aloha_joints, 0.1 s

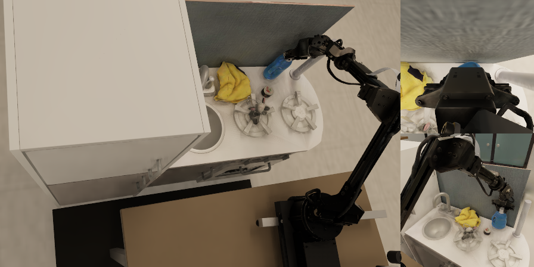R joints -12 44 -9 16 34 -29, 466 -73 122, 39 5 -92, 12 -99 -1, 24. Camera -9 498 850, 28 -33 -90, -8 -94 32
[-0.205, 0.765, -0.155, 0.273, 0.593, -0.508, 0.43]

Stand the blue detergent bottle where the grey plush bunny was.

[-0.205, 0.757, -0.153, 0.269, 0.598, -0.509, 0.00]
